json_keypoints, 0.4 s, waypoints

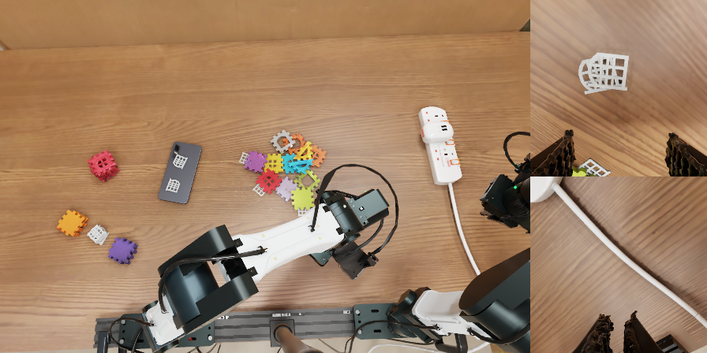R 202 -427 144, -1 1 -100, -67 -75 0, 6. L 171 -98 63, 3 -4 -100, -68 73 -5, 53. Camera 33 32 908, 33 0 -94, -4 -100 -1
{"right": {"points": [203.6, -427.5, 264.0, 210.4, -417.1, 144.0, 193.4, -436.1, 144.1]}, "left": {"points": [167.3, -92.9, 182.4, 145.6, -71.3, 60.7, 195.6, -124.8, 64.4]}}

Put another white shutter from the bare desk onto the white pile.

{"right": {"points": [203.7, -427.6, 264.0, 210.2, -417.4, 144.0, 193.6, -435.9, 144.1]}, "left": {"points": [163.9, -127.5, 164.0, 142.6, -104.0, 42.5, 188.8, -161.1, 45.7]}}
